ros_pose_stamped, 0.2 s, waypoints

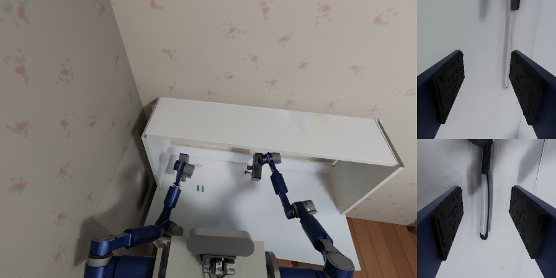R 640 -244 37, 31 -3 -95, 95 -9 31, 40. L 603 195 84, 46 -3 -89, 88 -7 46, 39. Camera -78 27 1240, 63 3 -78, 6 -100 1
right_pose: {position: {x: 0.6399, y: -0.2441, z: 0.0374}, orientation: {x: 0.729, y: 0.666, z: 0.105, w: 0.116}}
right_gripper: {position: 0.0402}
left_pose: {position: {x: 0.6027, y: 0.1948, z: 0.0838}, orientation: {x: 0.711, y: 0.661, z: 0.164, w: 0.174}}
left_gripper: {position: 0.0394}

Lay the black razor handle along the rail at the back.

right_pose: {position: {x: 0.6209, y: -0.2612, z: 0.0585}, orientation: {x: 0.731, y: 0.664, z: 0.103, w: 0.117}}
right_gripper: {position: 0.0403}
left_pose: {position: {x: 0.6028, y: 0.1947, z: 0.0837}, orientation: {x: 0.710, y: 0.660, z: 0.166, w: 0.178}}
left_gripper: {position: 0.0398}
